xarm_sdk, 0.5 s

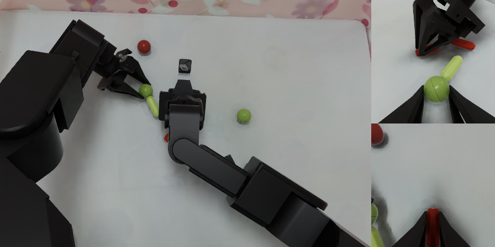R 452 35 20, 55 -6 -83, -11 -99 0, 16. L 473 126 28, -41 -73 -55, -87 49 0, 33. Camera 201 100 790, 23 -9 -97, -8 -99 7
right.set_servo_cartesian([451.8, 34.6, 20.3, 179.9, -33.5, -6.2])
right.set_gripper_position(136)
left.set_servo_cartesian([472.9, 126.0, 28.0, 179.8, -56.8, -119.5])
left.set_gripper_position(283)

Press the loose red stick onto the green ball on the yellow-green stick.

right.set_servo_cartesian([462.4, 33.8, 26.4, 179.8, -33.4, 0.6])
right.set_gripper_position(10)
left.set_servo_cartesian([472.9, 125.9, 28.0, 179.8, -56.8, -119.5])
left.set_gripper_position(197)
